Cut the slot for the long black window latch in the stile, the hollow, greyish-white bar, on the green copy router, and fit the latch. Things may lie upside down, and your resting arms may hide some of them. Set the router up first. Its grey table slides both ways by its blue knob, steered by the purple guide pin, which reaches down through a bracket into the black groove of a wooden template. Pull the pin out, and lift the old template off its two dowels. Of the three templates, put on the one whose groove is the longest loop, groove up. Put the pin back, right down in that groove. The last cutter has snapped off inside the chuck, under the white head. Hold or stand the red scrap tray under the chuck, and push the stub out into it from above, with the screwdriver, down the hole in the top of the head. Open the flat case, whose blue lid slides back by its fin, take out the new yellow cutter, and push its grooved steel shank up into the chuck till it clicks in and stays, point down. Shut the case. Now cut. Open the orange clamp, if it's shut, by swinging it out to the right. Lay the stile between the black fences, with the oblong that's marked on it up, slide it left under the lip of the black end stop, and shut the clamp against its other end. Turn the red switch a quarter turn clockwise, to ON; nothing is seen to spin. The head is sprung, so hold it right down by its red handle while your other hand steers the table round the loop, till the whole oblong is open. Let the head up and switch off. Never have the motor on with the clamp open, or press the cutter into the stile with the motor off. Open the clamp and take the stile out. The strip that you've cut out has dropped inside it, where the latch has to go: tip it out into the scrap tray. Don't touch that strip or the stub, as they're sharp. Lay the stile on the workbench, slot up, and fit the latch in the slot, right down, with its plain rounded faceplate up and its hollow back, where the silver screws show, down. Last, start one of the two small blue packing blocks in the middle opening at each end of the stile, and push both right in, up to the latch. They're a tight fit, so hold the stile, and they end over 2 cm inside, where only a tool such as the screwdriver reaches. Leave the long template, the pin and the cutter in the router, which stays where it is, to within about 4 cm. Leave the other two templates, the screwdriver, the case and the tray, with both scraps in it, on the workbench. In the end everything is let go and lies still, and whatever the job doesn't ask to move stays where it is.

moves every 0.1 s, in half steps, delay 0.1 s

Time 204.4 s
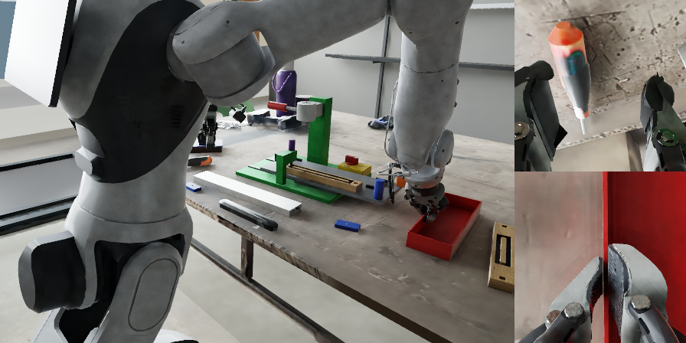C521 R605604453534584543577502436003e561483389 L461597554488599499530503405054e392517554

L487510517500498506500
L501498502
hold
hold
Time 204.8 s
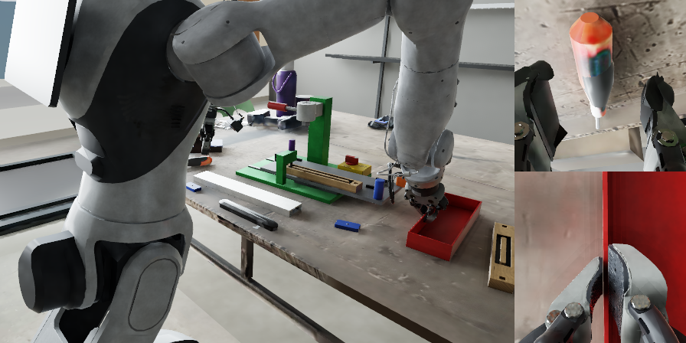C521 R605604453534584543577502436003e560481388 L460598556485599499531504405054e393515555

hold
R500462500 L481516495500496500500
R500424500 L458534487500492500500
R506390508 L454544486500492502500
R506380508 L466546489e486494497
R497376514502492499498e452442451 L483538496e501492502
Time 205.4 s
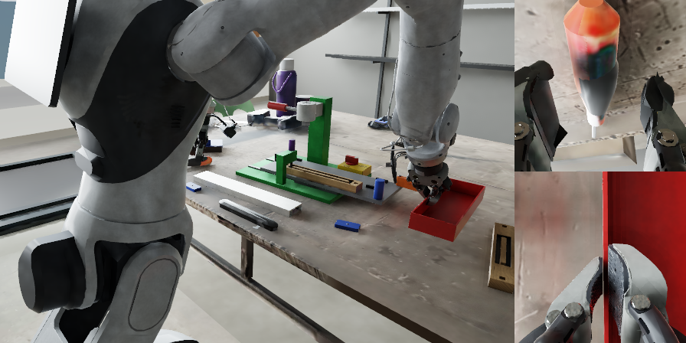C521 R605590452533585542577502436003e555473384 L453605554485599498535504406054e390515554

R488374522503484497498e450448452 L492526500
R467388541505466497498 L501512502502498500460
R450406553503450497498 L502504500500498500460
R441430555501446496498 L500502502500500500460
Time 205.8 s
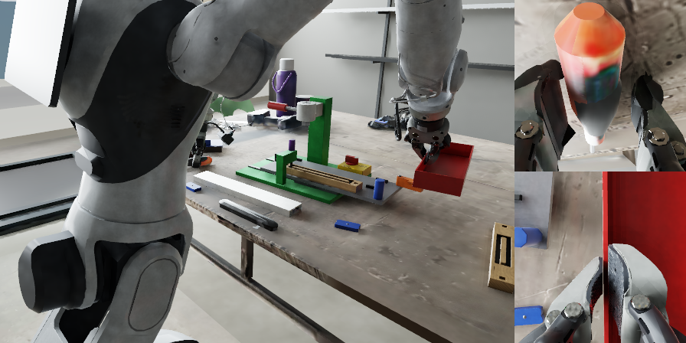C521 R596566458521584549590503457003e546463377 L452609554485599499535504407031e390514554

R438444557503444497498 L500500502500500500470e507486504
R438460557502444499498 L500500502500500500470e507484506
R440470557500444498498 L500500502502500500470
R438494559500444498498e526522521
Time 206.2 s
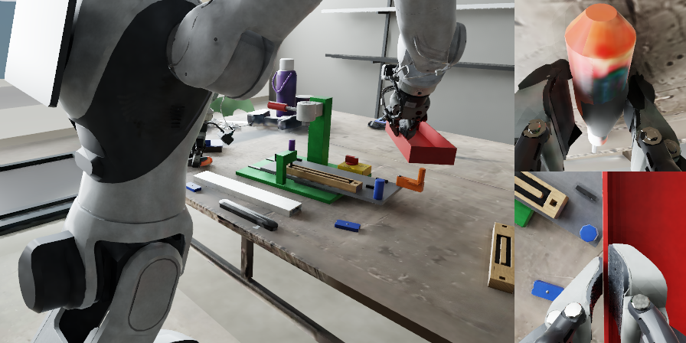C521 R584558467502584554600503492003e545461378 L452609554485599498535504407031e391513554

R438512559502444499498e536532530
R436548556501446502498
R438576557502448500498
R446576559500452502498 Le509484504
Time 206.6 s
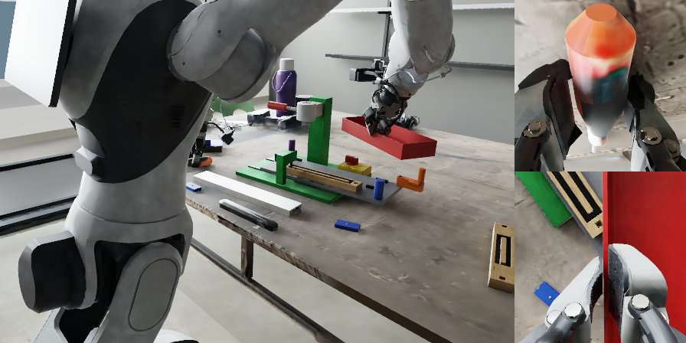C521 R571564477481584551594501533003e551466386 L452609554485599499535504407031e391512555

R455558563499458504498 Le509482504
R468540570502462500498e528552577
R469536573502464500498e522554576
R465538574501468502498
